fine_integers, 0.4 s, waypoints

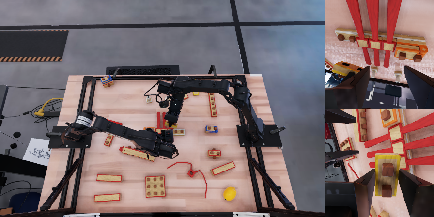R 39 -29 105, -61 22 -76, 73 -23 -65, 31. L -12 42 113, 56 -15 -82, 0 98 -19, 50. Camera -301 15 1024, 42 0 -91, -1 -100 0
3922,-2944,10506,-20284,-14705,5157,3084,-1181,4211,11337,-733,25405,-2392,5050

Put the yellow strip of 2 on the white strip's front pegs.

3921,-2948,10505,-20285,-14705,5159,0,-1967,7032,10891,-3168,26611,-2821,4992
